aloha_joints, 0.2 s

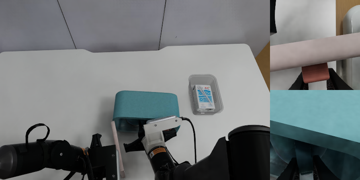R joints 75 107 -24 73 -58 -16, 226 -72 96, 82 21 -53, 24 -97 -1, 14. L joints -57 86 -30 -49 18 74, 102 32 99, -3 -50 -87, -100 -4 6, 19. Camera 11 -30 720, 49 -3 -87, -6 -100 0
[-1.001, 1.501, -0.516, -0.861, 0.319, 1.293, 0.19, 1.306, 1.873, -0.424, 1.267, -1.014, -0.287, 0.14]

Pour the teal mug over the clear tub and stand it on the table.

[-1.001, 1.501, -0.516, -0.861, 0.319, 1.293, 0.17, 1.352, 1.853, -0.408, 1.306, -1.027, -0.292, 0.00]
